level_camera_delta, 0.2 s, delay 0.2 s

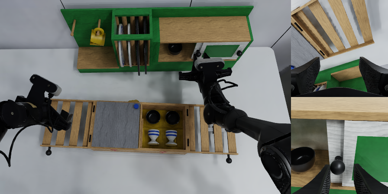R 179 659 383, -8 26 96, 100 -1 9, 28. L -258 638 191, 18 93 33, -88 0 47, 70. Camera 799, 0 94 35, 100 0 0

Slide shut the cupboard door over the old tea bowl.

R499493474501501501501 L500500500500500500499
